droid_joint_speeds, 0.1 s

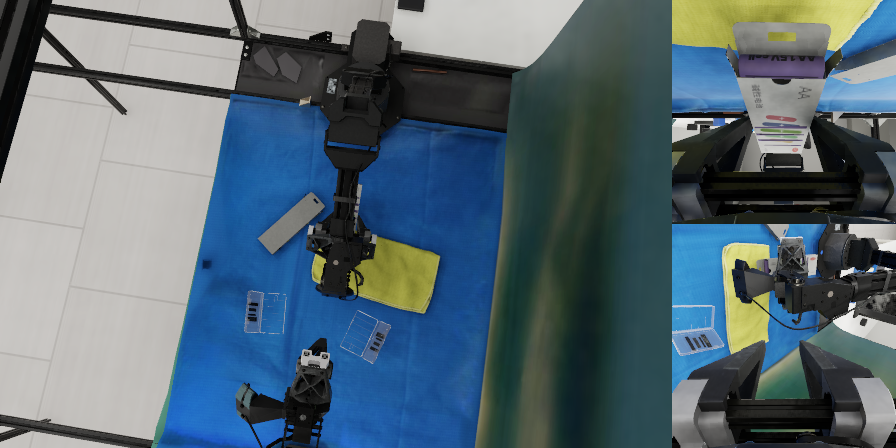R joints 0 -37 37 2 40 -91, 0 -144 298, 0 77 -64, -1 64 77, 31. L joints 1 34 -5 0 109 1, 6 144 77, -1 75 -66, -100 -1 0, 53. Camera 25 -94 1302, -3 18 -98, 99 16 0

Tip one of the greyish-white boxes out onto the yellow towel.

[0.00, 0.00, 0.00, 0.00, 0.00, 0.00, 0.55, 0.00, -0.06, 0.09, -0.01, -0.04, 0.01, 0.36]
